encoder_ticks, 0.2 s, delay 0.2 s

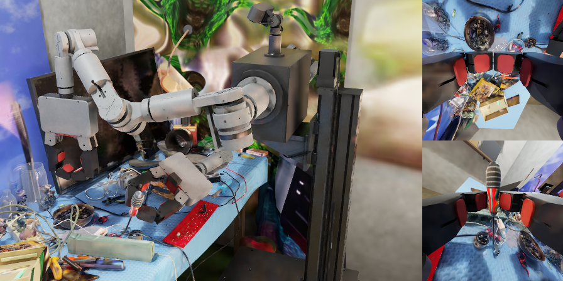R joints -58 114 148 47 -82 -37 -73, 318 406 142, 33 94 -9, 82 -24 52, 3. L joints -165 -82 124 -61 -43 124 57, 525 410 191, 0 0 -100, -100 0 0, 0. Camera -420 1593 866, 35 -87 -34, -93 -37 0
1387,3340,3733,2580,1111,1627,1218,3,168,1114,3456,1353,1556,3461,2696,0

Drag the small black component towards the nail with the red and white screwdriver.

1392,3327,3732,2600,1123,1623,1201,0,168,1114,3456,1353,1556,3461,2696,0
